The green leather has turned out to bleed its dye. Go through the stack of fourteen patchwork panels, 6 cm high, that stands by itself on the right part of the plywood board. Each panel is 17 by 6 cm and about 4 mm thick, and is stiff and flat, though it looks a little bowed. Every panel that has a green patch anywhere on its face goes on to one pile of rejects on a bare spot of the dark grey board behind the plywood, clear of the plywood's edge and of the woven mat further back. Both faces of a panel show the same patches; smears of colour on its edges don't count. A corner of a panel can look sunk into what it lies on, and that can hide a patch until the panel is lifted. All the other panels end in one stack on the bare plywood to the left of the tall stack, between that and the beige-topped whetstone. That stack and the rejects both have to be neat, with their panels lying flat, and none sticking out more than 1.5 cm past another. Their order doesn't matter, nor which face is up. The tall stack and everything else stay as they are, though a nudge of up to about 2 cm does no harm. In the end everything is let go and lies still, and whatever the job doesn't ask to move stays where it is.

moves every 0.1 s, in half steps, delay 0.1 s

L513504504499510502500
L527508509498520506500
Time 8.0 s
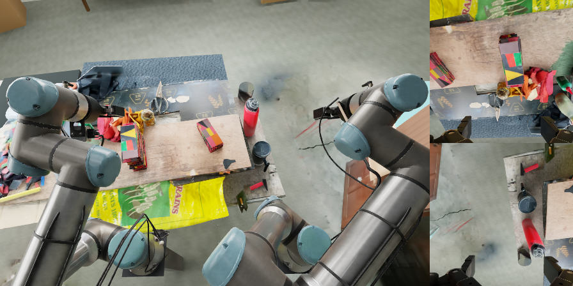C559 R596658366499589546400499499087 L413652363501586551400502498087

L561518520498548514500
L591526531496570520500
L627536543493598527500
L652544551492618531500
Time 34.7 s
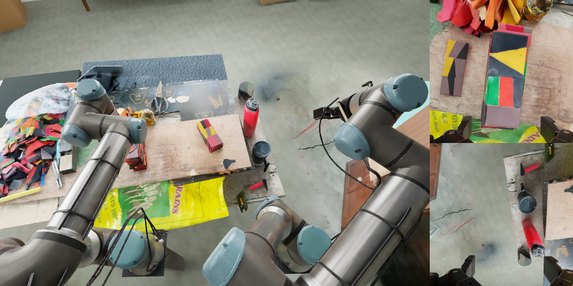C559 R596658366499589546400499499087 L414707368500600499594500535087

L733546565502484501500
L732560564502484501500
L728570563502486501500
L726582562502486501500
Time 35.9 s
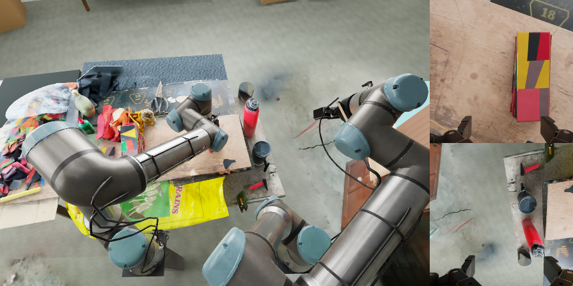C559 R596658366499589546400499499087 L492736391499600499587501549087

L568572518
L541554511
L523538505
L514524502
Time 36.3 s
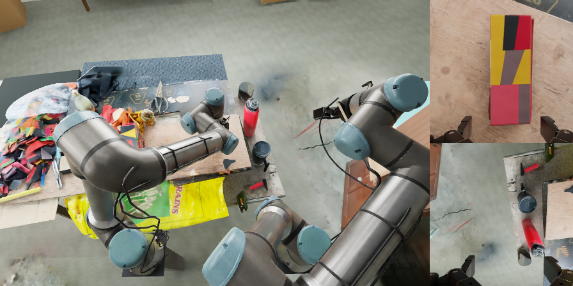C559 R596658366499589546400499499087 L500744393499600499587501549087

L508514501
L506508500
L504504499
hold
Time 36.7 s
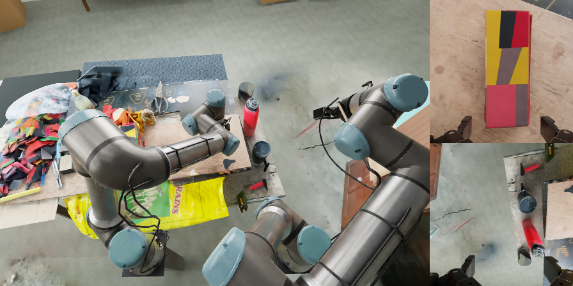C559 R596658366499589546400499499087 L500746393500600499587501549087

hold
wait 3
L499510504
L499522508
L499526508
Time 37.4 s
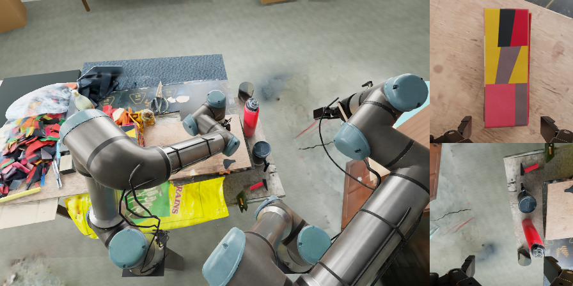C559 R596658366499589546400499499087 L501747393499600499587501549087

L499528510
L498522508
L496516505
L497510503
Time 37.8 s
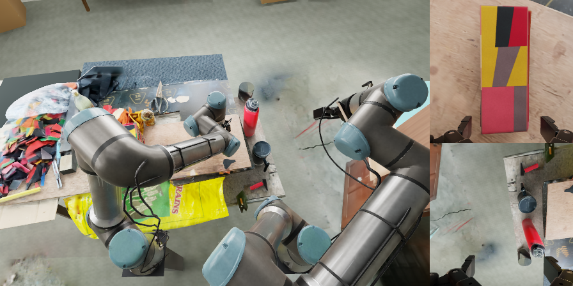C559 R596658366499589546400499499087 L501750394500600499587501549087

L497506501
L497504501
hold
hold
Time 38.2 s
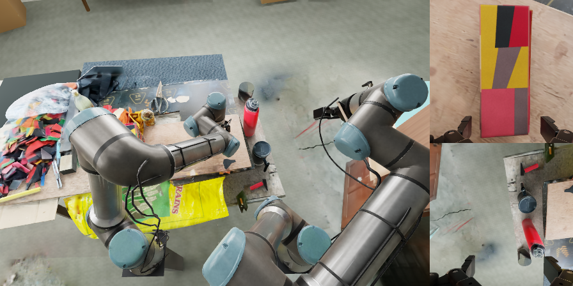C559 R596658366499589546400499499087 L501751394500600499587501549087

hold
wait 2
L500498500500498500469
L500498500500498500469
L500498500500498500469
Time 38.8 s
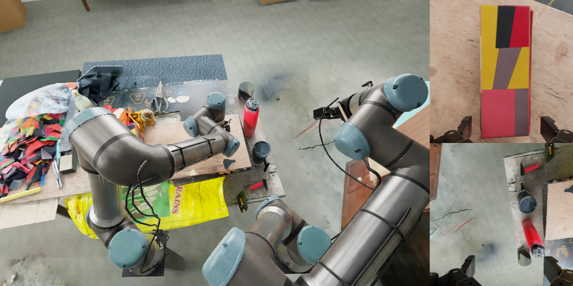C559 R596658366499589546400499499087 L501751394499600499587501549087

hold
L500498500501500498479
L500498500501500498495
L500486500501500498495
